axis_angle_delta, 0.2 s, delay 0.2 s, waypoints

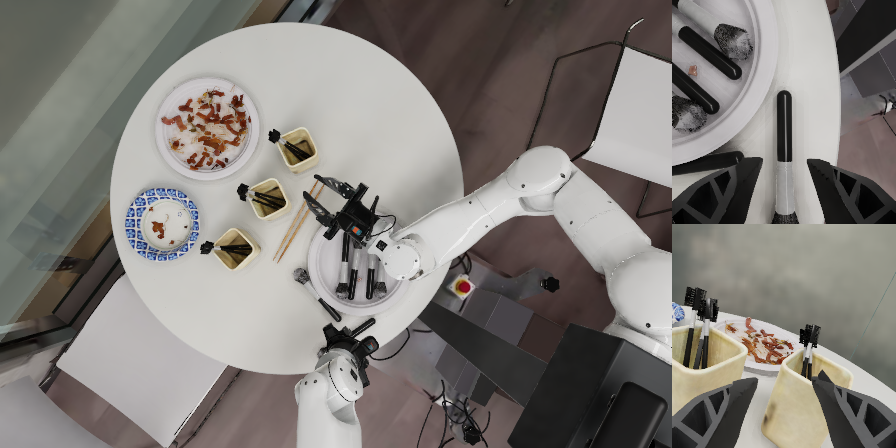R 572 -127 137, 98 -16 -14, -11 -95 29, 36. L 318 131 89, -11 -23 -97, -89 45 0, 29. Camera 457 -30 1112, 3 -5 -100, -87 -49 0

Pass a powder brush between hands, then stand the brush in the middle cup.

right position: -1.6 1.6 -0.3; rotation: -0.31 0.66 0.68 9.6; gripper: 4.1
left position: 0.0 0.0 0.0; rotation: 0.00 -0.68 -0.73 0.1; gripper: 3.0
